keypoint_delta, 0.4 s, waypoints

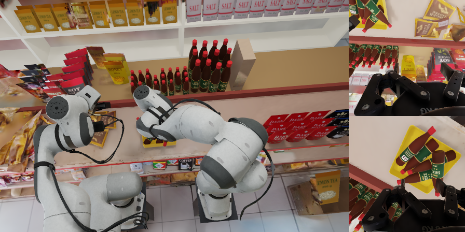R -104 1030 531, 10 98 16, -83 17 -53, 68. L -362 823 482, -3 86 51, -99 3 -12, 88. Camera 1234, -1 88 47, 100 1 0

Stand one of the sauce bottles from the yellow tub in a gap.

R415550517503503484519498462
